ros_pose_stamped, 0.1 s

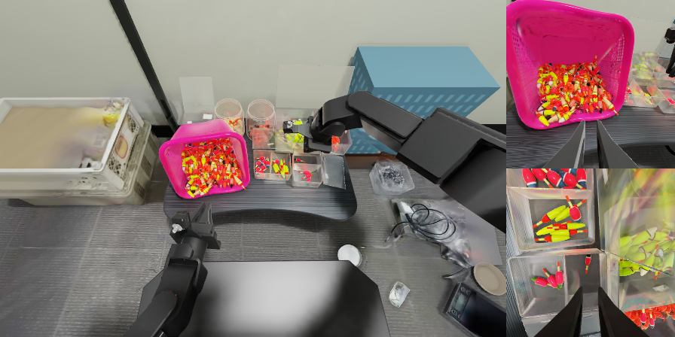R 613 -149 89, 14 17 -97, 99 -11 13, 15. L 411 136 123, 97 -14 -22, -11 -98 14, 12. Base. Camera 216 23 656, 50 -1 -87, -1 -100 0
right_pose: {position: {x: 0.6133, y: -0.1486, z: 0.0895}, orientation: {x: -0.738, y: -0.665, z: -0.111, w: 0.016}}
right_gripper: {position: 0.0154}
left_pose: {position: {x: 0.4113, y: 0.1356, z: 0.1232}, orientation: {x: 0.780, y: 0.002, z: 0.619, w: 0.091}}
left_gripper: {position: 0.0120}
base: {forward: 0.0000, left: 0.0000, turn_left: 0.000}

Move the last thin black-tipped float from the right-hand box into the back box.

right_pose: {position: {x: 0.6156, y: -0.1497, z: 0.0832}, orientation: {x: -0.740, y: -0.662, z: -0.113, w: 0.015}}
right_gripper: {position: 0.0155}
left_pose: {position: {x: 0.4113, y: 0.1355, z: 0.1232}, orientation: {x: 0.780, y: 0.002, z: 0.619, w: 0.091}}
left_gripper: {position: 0.0130}
